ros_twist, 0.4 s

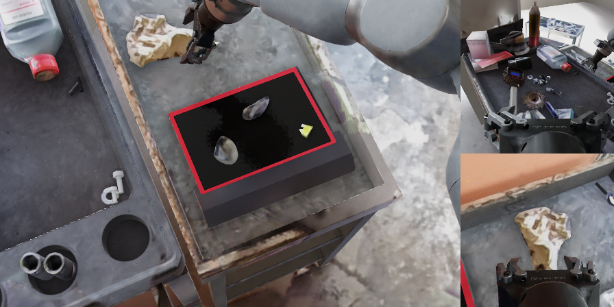R 648 6 -169, 18 39 -90, 97 -23 10, 75. L 291 455 174, 73 -33 -59, -38 -92 5, 102. Camera 79 25 865, 31 -6 -95, -18 -98 0

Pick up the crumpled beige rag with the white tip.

right_twist: {linear: {x: -0.001, y: 0.001, z: -0.010}, angular: {x: 0.00, y: 0.00, z: 0.00}}
right_gripper: {position: 0.070}
left_twist: {linear: {x: 0.000, y: 0.000, z: 0.000}, angular: {x: 0.00, y: 0.00, z: 0.00}}
left_gripper: {position: 0.102}
